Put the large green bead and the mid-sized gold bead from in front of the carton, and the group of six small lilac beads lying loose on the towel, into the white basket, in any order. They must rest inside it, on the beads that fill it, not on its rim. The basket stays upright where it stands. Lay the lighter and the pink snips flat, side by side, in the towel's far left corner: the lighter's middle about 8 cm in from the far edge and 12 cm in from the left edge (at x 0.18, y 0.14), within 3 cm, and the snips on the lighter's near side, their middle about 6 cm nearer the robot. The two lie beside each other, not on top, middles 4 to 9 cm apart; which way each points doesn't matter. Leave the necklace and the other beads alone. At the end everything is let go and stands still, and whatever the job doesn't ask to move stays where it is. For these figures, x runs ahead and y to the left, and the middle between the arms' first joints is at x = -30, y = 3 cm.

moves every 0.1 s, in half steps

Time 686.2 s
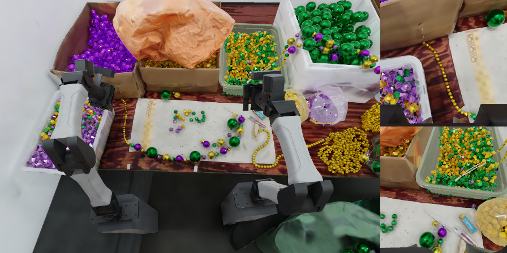C562 R560681373495567574600502505073 L411694377511593535595500469033

L663528461496580500500
L657544470497580501500
L657554476500580500500
L653562485503576499500
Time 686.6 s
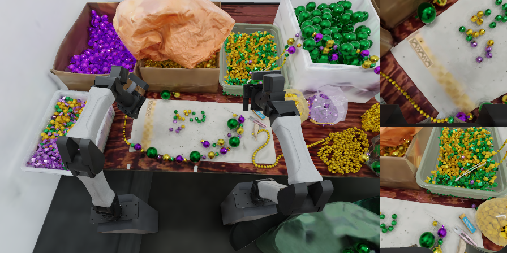C562 R560681373495567574600502505073 L438700371524594524574499432035

L650572493505572498500
L640594497503562499500
L631612498500552500500
L603612502497532501500
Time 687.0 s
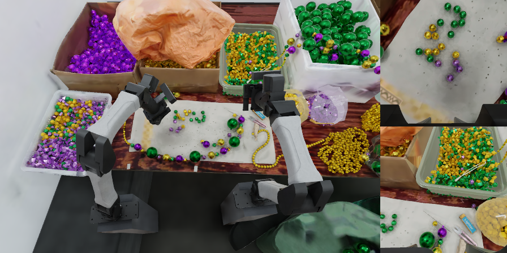C562 R560681373495567574600502505073 L462712370532594516547499412035

L582602506500516500500
L548580509
L529562508
L510542506
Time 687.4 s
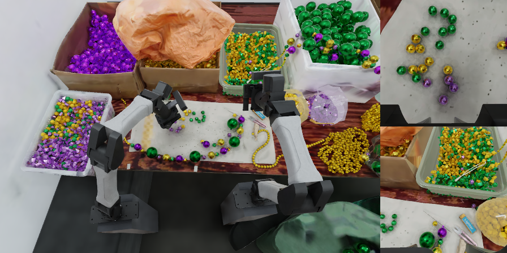C562 R560681373495567574600502505073 L470722371533593515542500409035

L506528502
L502524494
L498524488496498505500
L496524488494498504500
